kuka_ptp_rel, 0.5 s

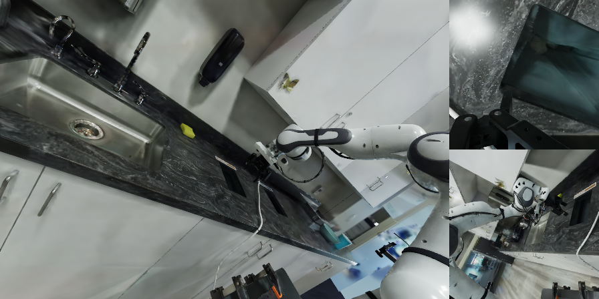R joints -18 20 3 -115 -4 135 69, 586 -160 98, 0 -1 -100, 99 12 0, 88. Camera 171 612 362, 63 -73 -28, -43 -62 66

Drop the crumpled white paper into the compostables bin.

PTP_REL {A1 0.02, A2 0.10, A3 -0.06, A4 0.06, A5 0.03, A6 0.03, A7 -0.06}
GRIP(87.5)
